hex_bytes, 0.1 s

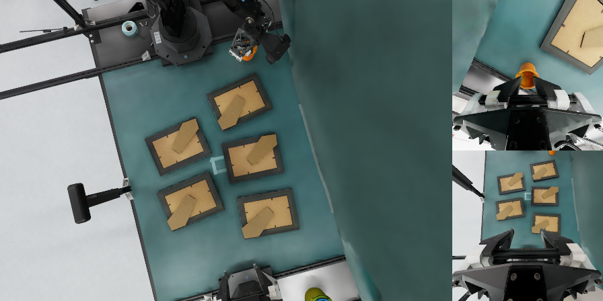R 37 656 -269, -15 80 58, 97 0 25, 65. L 77 873 382, 4 100 -1, -63 2 -77, 28. Camera 940, 0 100 4, 100 0 0

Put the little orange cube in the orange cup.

8008008008008008000007F98047ED8008008008B0
